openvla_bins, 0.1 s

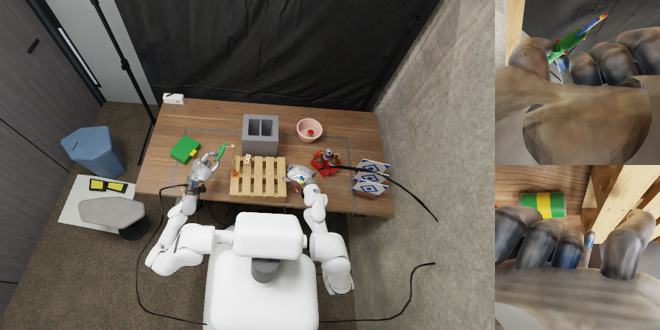R 214 53 1405, -51 26 82, -52 67 -53, 54, tips -52 -138 220, -55 -210 221, -19 -163 136, 2 -167 131, 22 -172 125. L -146 -27 1288, 90 -38 24, -39 -92 1, 10, tips -37 152 211, -41 189 216, -11 152 137, 10 155 132, 31 158 127. Camera 1379, 1 -48 -88

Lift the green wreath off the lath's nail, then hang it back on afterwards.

135 132 130 129 135 131 150 128 128 128 128 128 128 128 128 128 128 128 128 128 128 128 129 128 122 127 133 122 0 128 128 128 128 128 128 128 128 128 128 128 128 128 128 128
